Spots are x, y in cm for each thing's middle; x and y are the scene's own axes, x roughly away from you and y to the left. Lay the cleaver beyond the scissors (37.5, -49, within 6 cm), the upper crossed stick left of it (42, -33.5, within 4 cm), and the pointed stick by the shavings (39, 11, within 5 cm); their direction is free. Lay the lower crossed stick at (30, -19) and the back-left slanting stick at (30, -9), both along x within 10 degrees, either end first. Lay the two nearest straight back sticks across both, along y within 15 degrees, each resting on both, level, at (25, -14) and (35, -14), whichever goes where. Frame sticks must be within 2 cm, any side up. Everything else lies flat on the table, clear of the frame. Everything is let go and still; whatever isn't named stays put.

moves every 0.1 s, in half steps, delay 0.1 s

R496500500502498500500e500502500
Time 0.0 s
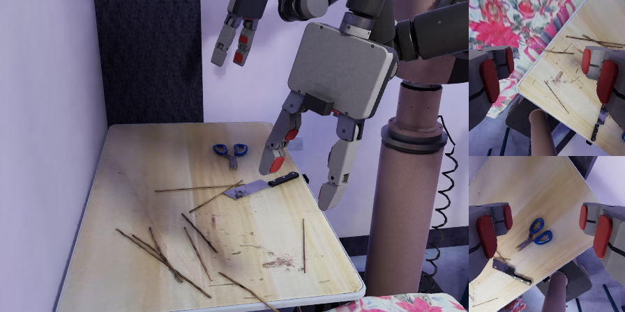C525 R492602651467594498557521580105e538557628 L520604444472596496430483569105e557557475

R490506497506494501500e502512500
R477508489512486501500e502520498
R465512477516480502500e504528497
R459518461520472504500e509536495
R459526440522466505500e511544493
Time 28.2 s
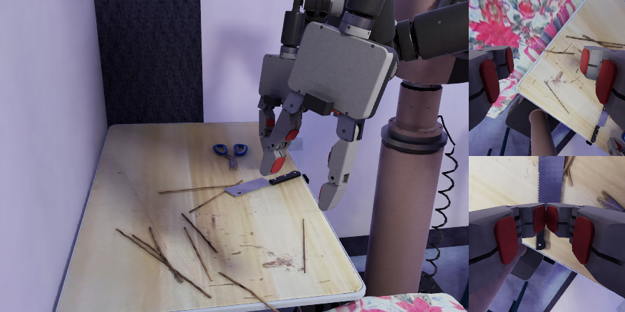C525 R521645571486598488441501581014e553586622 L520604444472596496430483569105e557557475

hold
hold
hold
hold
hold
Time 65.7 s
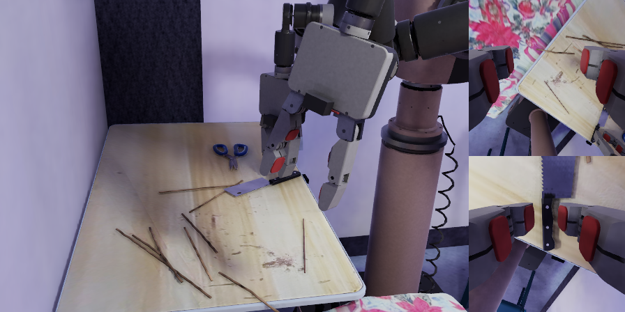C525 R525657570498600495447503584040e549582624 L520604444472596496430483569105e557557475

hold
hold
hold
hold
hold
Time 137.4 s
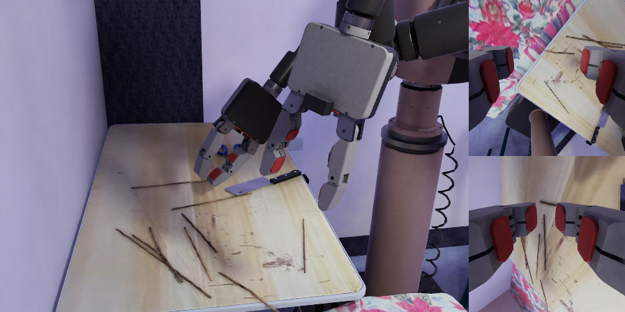C525 R477647541439574470567568532035e566596620 L520604444472596496430483569105e557557475

hold
hold
hold
hold
hold
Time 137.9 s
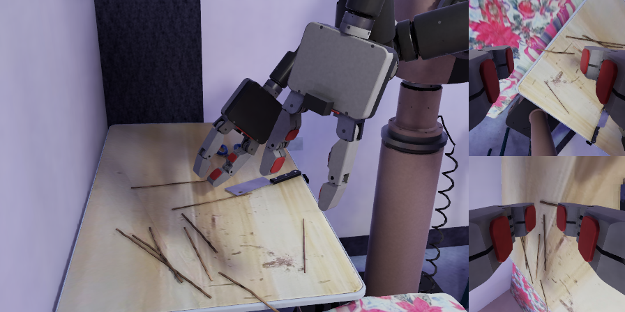C525 R477647541439574470567568532037e566596620 L520604444472596496430483569105e557557475

hold
hold
hold
hold
hold
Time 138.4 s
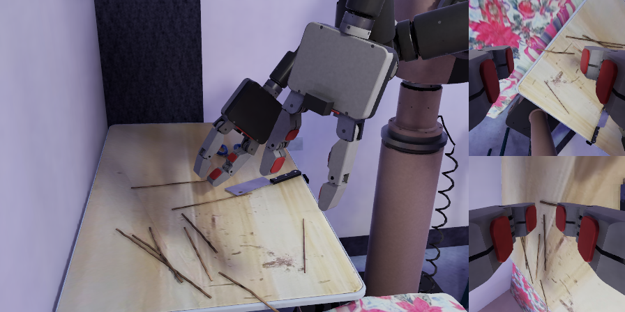C525 R477647541439574470567568532034e566596620 L520604444472596496430483569105e557557475

hold
hold
hold
hold
hold
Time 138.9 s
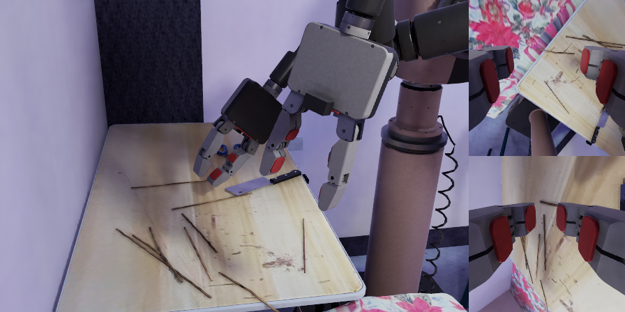C525 R477647541439574470567568532037e566596620 L520604444472596496430483569105e557557475

hold
hold
hold
hold
hold
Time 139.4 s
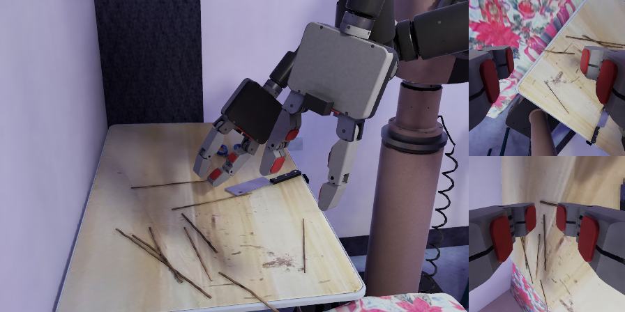C525 R477647541439574470567568532035e566596620 L520604444472596496430483569105e557557475

hold
hold
hold
hold
hold
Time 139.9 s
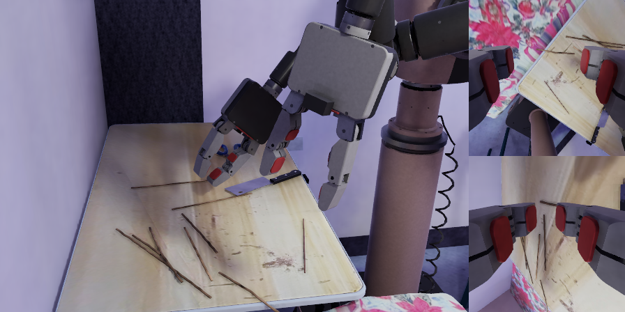C525 R477647541439574470567568532036e566596620 L520604444472596496430483569105e557557475

hold
hold
hold
hold
hold
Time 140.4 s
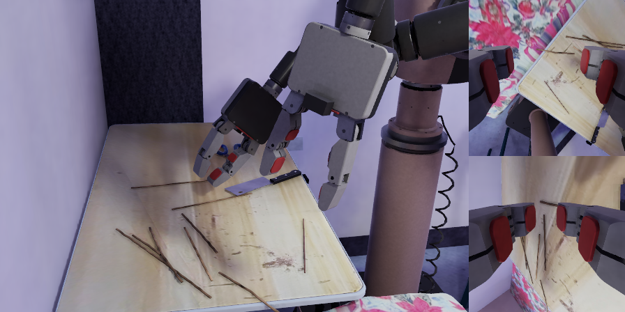C525 R477647541439574470567568532035e566596620 L520604444472596496430483569105e557557475

hold
hold
hold
hold
hold
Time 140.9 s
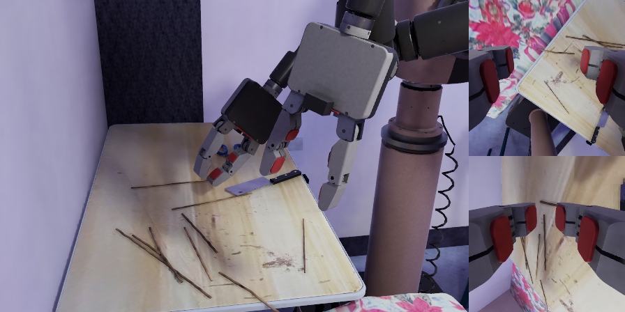C525 R477647541439574470567568532036e566596620 L520604444472596496430483569105e557557475

hold
hold
hold
hold
hold
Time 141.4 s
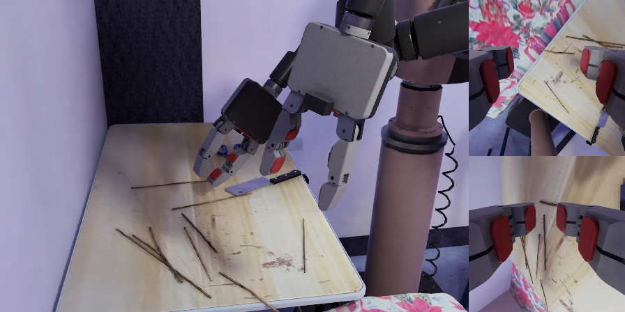C525 R477647541439574470567568532035e566596620 L520604444472596496430483569105e557557475

hold
hold
hold
hold
hold
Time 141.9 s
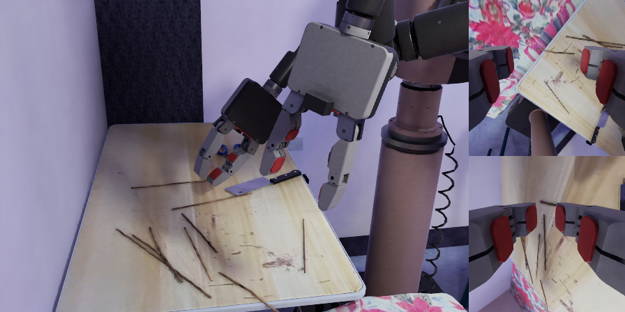C525 R477647541439574470567568532035e566596620 L520604444472596496430483569105e557557475

hold
R498504504e498500502
R490514515504496497500e493500507
R482526530507490493500e486500514
R475532539507488493500e481502524
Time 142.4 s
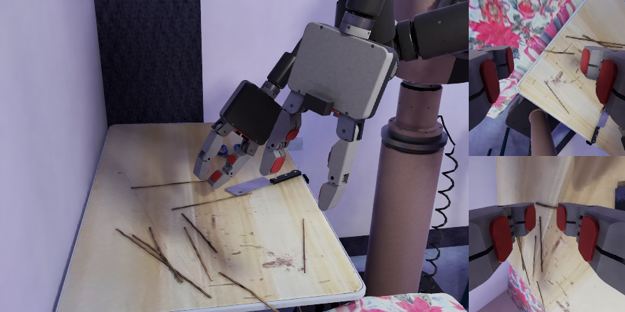C525 R476650543442576470568565534037e565596621 L520604444472596496430483569105e557557475

R464532548505486493500e476502531
R455524553503482494500e473500535
R449508554500482496500e471498537
R445494552498484500500e472494535
R440480547494486503500e473494535
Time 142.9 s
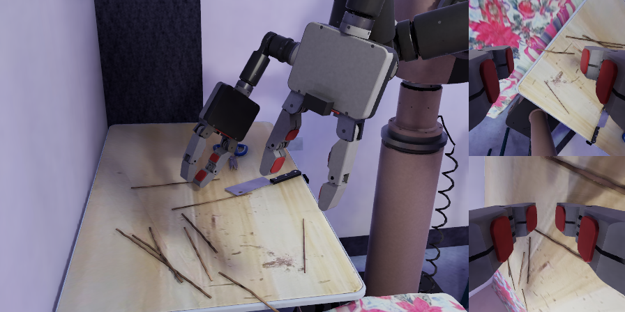C525 R466656556451580464564561547034e559596629 L520604444472596496430483569105e557557475

R440472543493488505500e476494533
R445464538493490509500e480494528
R456468529493492507500e487496521
R473480519496496503500e493496511
R489490507e498500504
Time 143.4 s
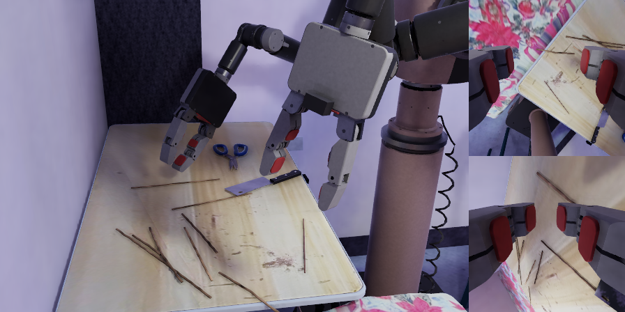C525 R452649565451574455555567550037e554595636 L520604444472596496430483569105e557557475

hold
hold
hold
hold
hold
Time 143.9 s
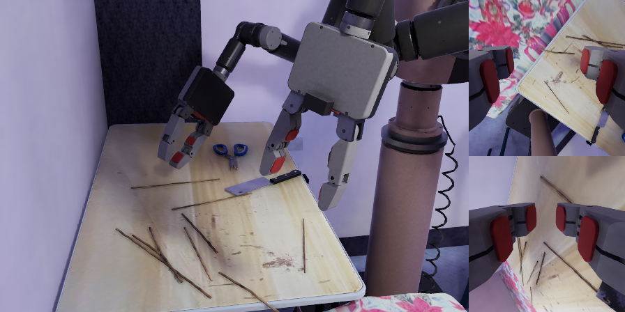C525 R451648565450574454555567549034e553594636 L520604444472596496430483569105e557557475

hold
hold
hold
hold
hold
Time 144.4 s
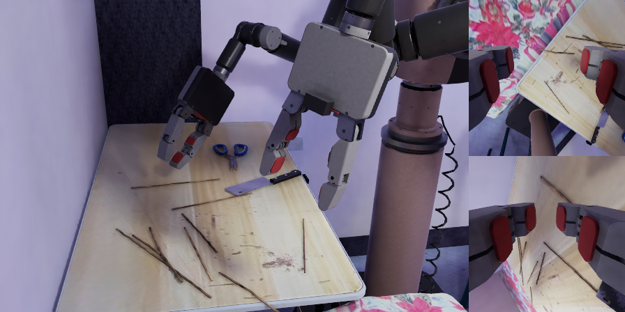C525 R451648565450574454555567550037e553594636 L520604444472596496430483569105e557557475

hold
hold
hold
hold
hold
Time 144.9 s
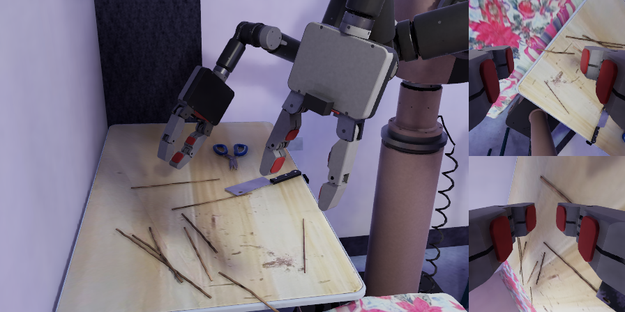C525 R451648565450574454555567550035e553594636 L520604444472596496430483569105e557557475

hold
hold
hold
hold
hold
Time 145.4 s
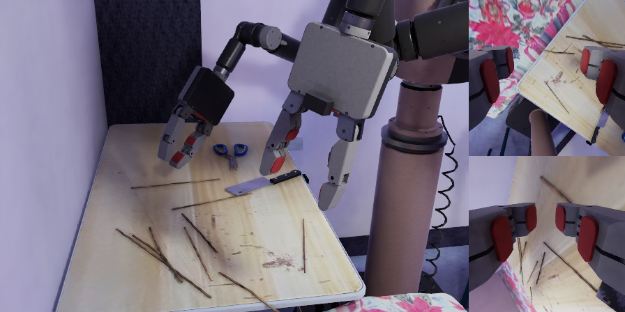C525 R451648565450574454555567550036e553594636 L520604444472596496430483569105e557557475

hold
hold
hold
hold
hold
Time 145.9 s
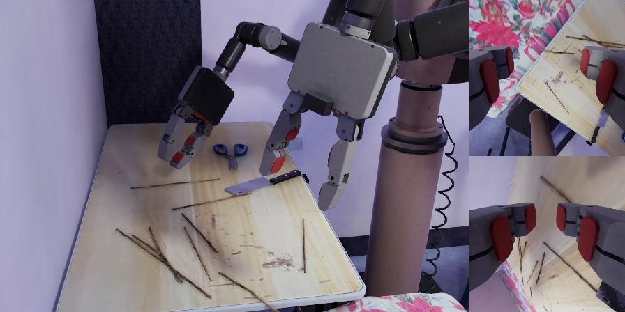C525 R451648565450574454555567550035e553594636 L520604444472596496430483569105e557557475

hold
hold
hold
hold
hold
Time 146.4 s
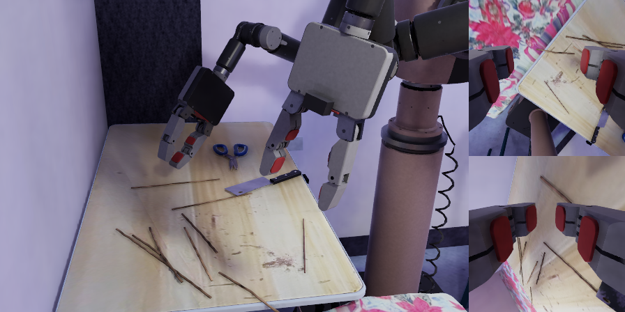C525 R451648565450574454555567550036e553594636 L520604444472596496430483569105e557557475

hold
hold
hold
hold
hold
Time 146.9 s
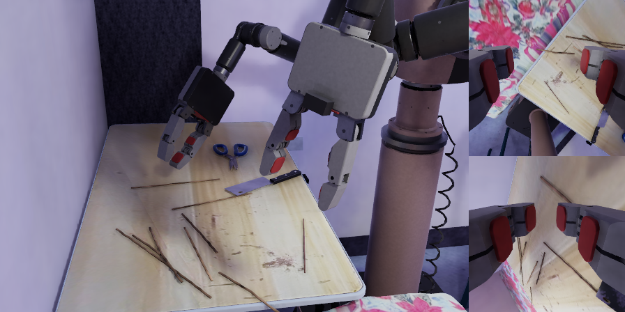C525 R451648565450574454555567550035e553594636 L520604444472596496430483569105e557557475

hold
hold
hold
hold
hold
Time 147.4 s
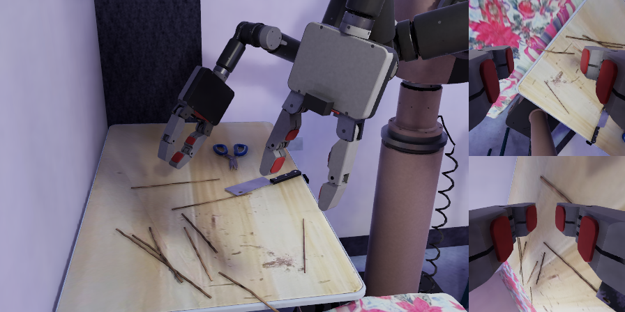C525 R451648565450574454555567550035e553594636 L520604444472596496430483569105e557557475

hold
hold
hold
hold
hold
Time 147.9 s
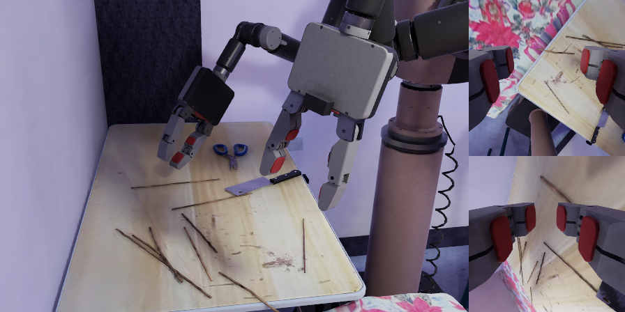C525 R451648565450574454555567550036e553594636 L520604444472596496430483569105e557557475

hold
hold
hold
hold
hold
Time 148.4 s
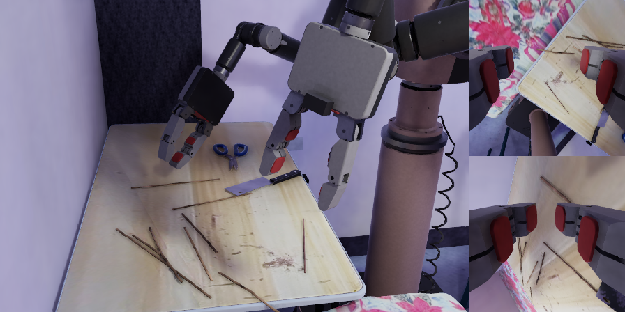C525 R451648565450574454555567550035e553594636 L520604444472596496430483569105e557557475

hold
hold
hold
hold
hold
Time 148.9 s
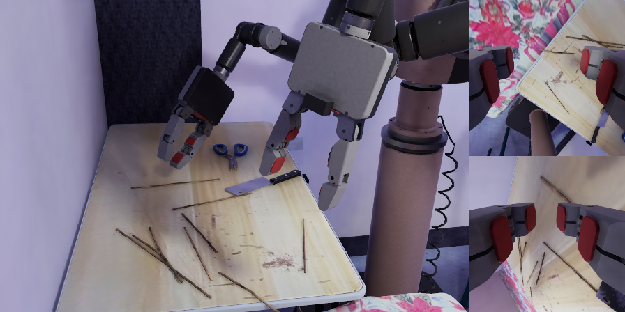C525 R451648565450574454555567550036e553594636 L520604444472596496430483569105e557557475

hold
hold
hold
hold
hold
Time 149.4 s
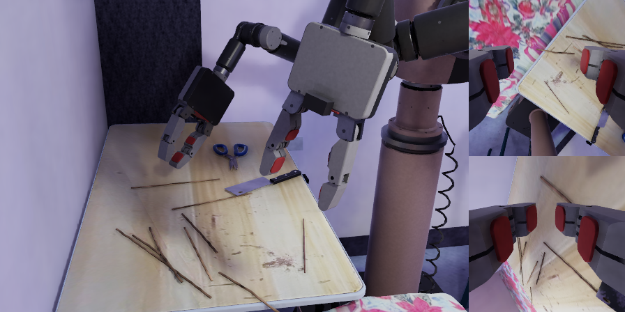C525 R451648565450574454555567550035e553594636 L520604444472596496430483569105e557557475

hold
hold
hold
hold
hold
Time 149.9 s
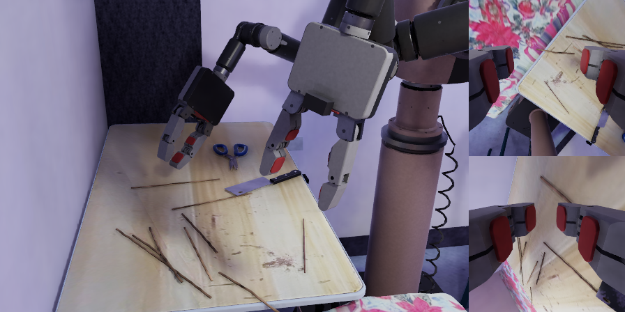C525 R451648565450574454555567550037e553594637 L520604444472596496430483569105e557557475

hold
R502502498500496500500e497500506
R508504497502486500500e487496523
R514506498502476500500e474490543
R520502502502468500500e467484558
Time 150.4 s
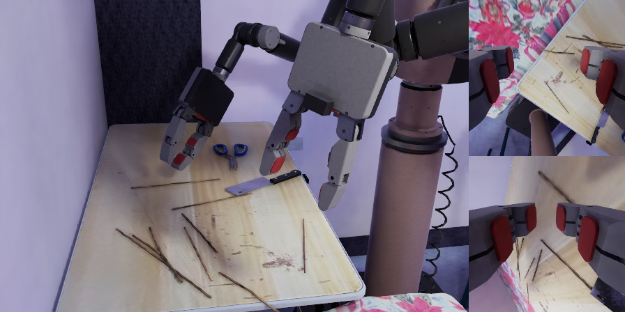C525 R453649565454574451551567553034e552594640 L520604444472596496430483569105e557557475

R519498510500470500500e466480560
R515494512498476500500e473480553
R509494509500484500500e483486536
R501496506e494494515
hold
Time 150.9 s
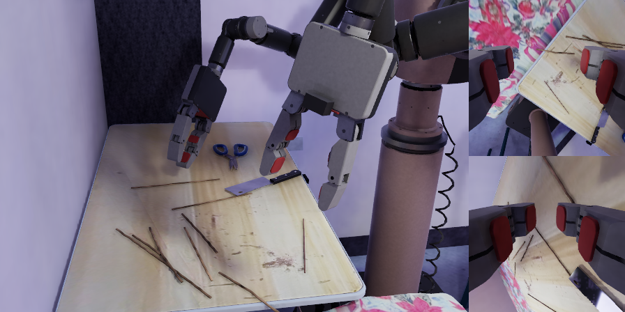C525 R457648566465574442539567563037e545590651 L520604444472596496430483569105e557557475

hold
hold
hold
hold
hold
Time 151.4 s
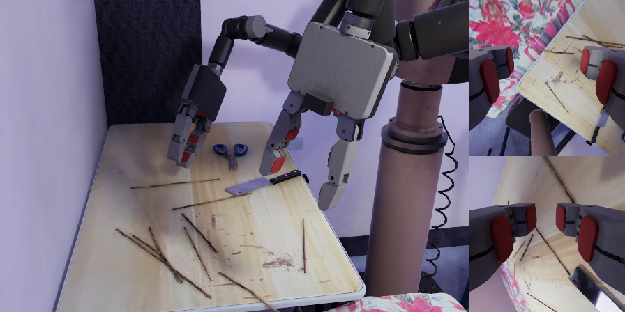C525 R457648566466574442538567563034e545589651 L520604444472596496430483569105e557557475

hold
hold
hold
hold
hold
